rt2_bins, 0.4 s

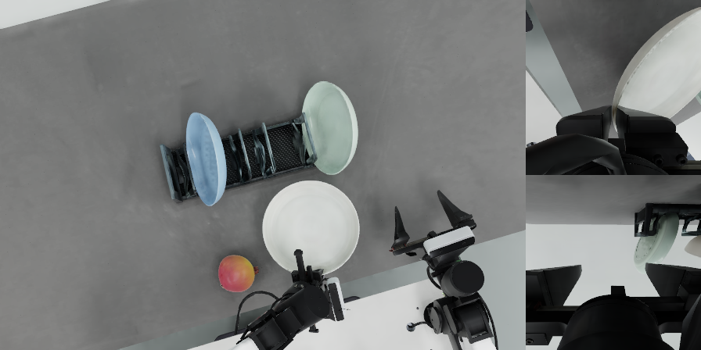R 237 -292 120, 98 5 -19, -5 100 0, 89. L 159 -62 100, 35 -54 -77, 90 -5 44, 4. Camera 172 54 1327, 17 -5 -98, -27 -96 0

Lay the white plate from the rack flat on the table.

0 128 128 128 128 128 128 0 121 130 95 135 123 120 255
